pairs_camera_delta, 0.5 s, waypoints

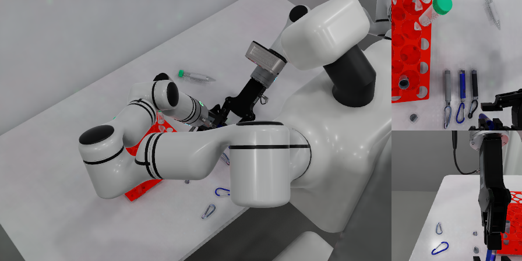R 79 -10 1286, -58 80 11, -70 -57 44, 33. L 59 -11 1258, 41 18 89, 59 -80 -12, 13. Camera 1118, 0 -60 -80

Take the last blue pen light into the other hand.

R: position x=-1 y=+1 z=-1 rotation rx=-0.2 ry=+0.0 rz=+0.1 grip=+1 | L: position x=+3 y=-4 z=+1 rotation rx=+0.1 ry=-0.1 rz=+0.0 grip=-13
